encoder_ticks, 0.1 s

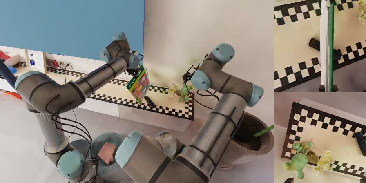R joints 45 -126 112 -95 -71 -42, 374 -366 405, 47 1 -88, -1 100 0, 87. L joints 52 -77 80 -102 -105 176, 534 -29 313, -5 -29 -96, -57 -78 27, 8. Camera -232 -19 951, 70 -2 -72, -3 -100 0
2561,609,3317,962,1243,1570,87,2639,1177,2960,887,855,4053,8

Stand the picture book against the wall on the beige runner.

2561,609,3317,962,1243,1570,88,2591,1254,2877,900,965,4281,0
